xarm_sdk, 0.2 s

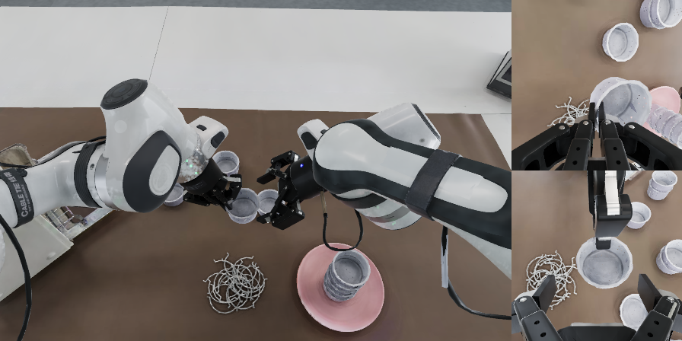R 481 -2 197, 2 68 -74, 100 -2 1, 88. L 491 67 163, 1 -35 -94, 5 -93 35, 6. Camera 151 16 792, 56 -2 -83, 0 -100 2
right.set_servo_cartesian([481.1, -2.5, 197.3, 179.2, -42.6, 89.4])
right.set_gripper_position(849)
left.set_servo_cartesian([491.4, 66.8, 163.0, 159.4, 0.5, 3.0])
left.set_gripper_position(61)

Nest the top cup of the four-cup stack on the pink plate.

right.set_servo_cartesian([485.8, 3.3, 202.7, 180.1, -45.1, 88.2])
right.set_gripper_position(848)
left.set_servo_cartesian([484.4, 70.1, 167.2, 160.1, 0.1, 4.1])
left.set_gripper_position(0)
